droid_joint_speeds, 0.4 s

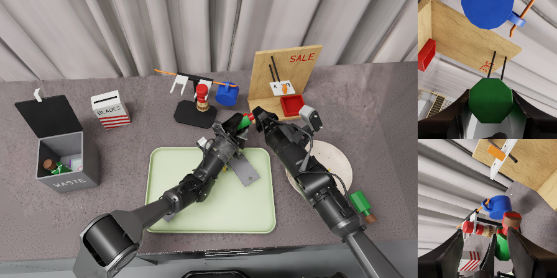R joints 24 72 -61 -16 11 81, 393 -143 229, 90 31 -31, -11 -51 -85, 48. L joints -45 112 -71 -15 -45 -105, 423 -100 158, 80 -59 10, 20 42 89, 36. Camera 17 -8 848, 46 0 -89, -3 -100 -2

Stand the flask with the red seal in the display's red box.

[0.00, 0.00, 0.00, 0.00, 0.00, 0.00, 0.52, 0.01, 0.00, 0.00, 0.01, -0.03, -0.02, 0.75]
